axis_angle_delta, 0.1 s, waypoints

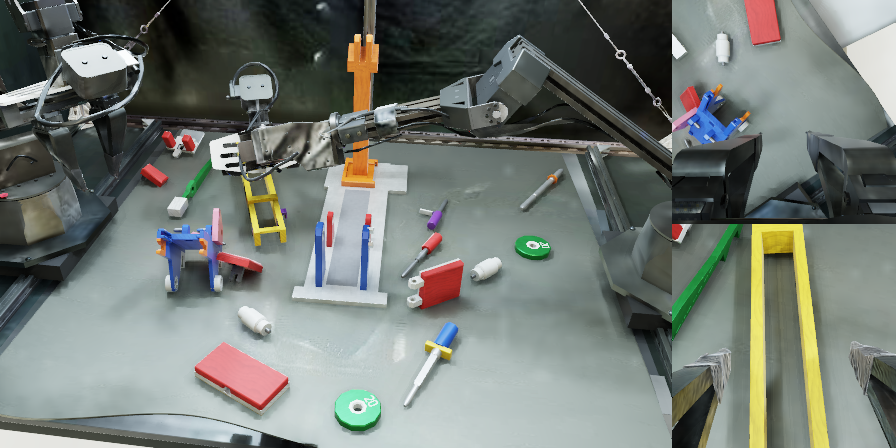R 186 165 71, 81 28 -52, 32 -95 0, 66. L -156 258 228, -15 -19 -97, -80 61 0, 33. Camera -745 -87 587, 82 11 -56, 13 -99 0

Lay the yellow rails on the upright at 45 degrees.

right position: -0.5 0.3 0.6; rotation: 0.09 -0.79 0.61 1.2; gripper: 6.7
left position: -0.1 0.0 0.1; rotation: -0.50 0.66 -0.55 0.6; gripper: 3.4
